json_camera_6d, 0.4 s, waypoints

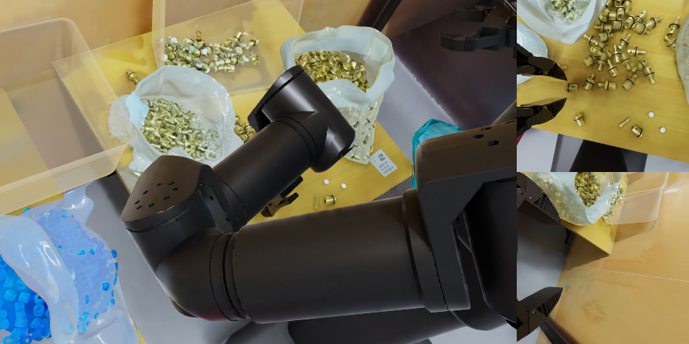R 412 -331 1119, -80 -23 55, 54 -67 51, 94. L 3 57 942, -19 42 89, 69 70 -18, 29. Camera 884, 25 -46 -85
{"right": {"position": [0.412, -0.331, 1.119], "rotation": [-0.246, -0.708, -0.662, 0.541, -0.666, 0.513], "gripper": 0.094}, "left": {"position": [0.003, 0.057, 0.942], "rotation": [0.695, -0.580, 0.426, 0.692, 0.699, -0.177], "gripper": 0.029}}

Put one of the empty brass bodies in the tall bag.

{"right": {"position": [0.412, -0.331, 1.119], "rotation": [-0.246, -0.708, -0.662, 0.541, -0.666, 0.513], "gripper": 0.094}, "left": {"position": [-0.004, 0.072, 0.979], "rotation": [0.695, -0.579, 0.425, 0.691, 0.701, -0.177], "gripper": 0.028}}
